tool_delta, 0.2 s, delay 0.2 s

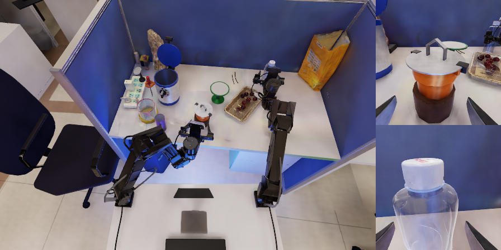R 457 816 853, 20 4 98, 98 0 -20, 87. L 47 829 515, 25 7 97, 97 -2 -25, 87. Camera 916, -1 85 52, 100 1 0

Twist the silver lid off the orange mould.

R500500500500500500501 L491500562501506501501
